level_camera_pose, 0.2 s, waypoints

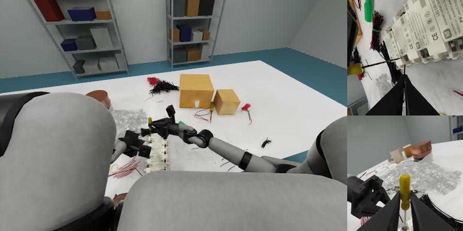R -102 456 370, -97 3 25, 24 36 90, 17. L -148 523 320, 40 72 57, -26 68 -68, 2. Base. Camera 573, 1 73 69, 100 -1 0
R475614343403503525524536590017 L463631330540572557474568432002 B500500500

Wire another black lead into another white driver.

R475614343403502525524536590000 L463631330540572557474568432000
